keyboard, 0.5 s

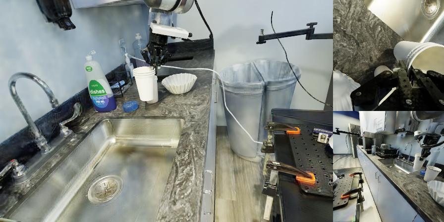R -85 222 764, -29 95 -14, -86 -32 -39, 7. Camera 391, -7 47 88, 99 15 0

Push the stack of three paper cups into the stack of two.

> a1 r58 w51 i1 l3 x1
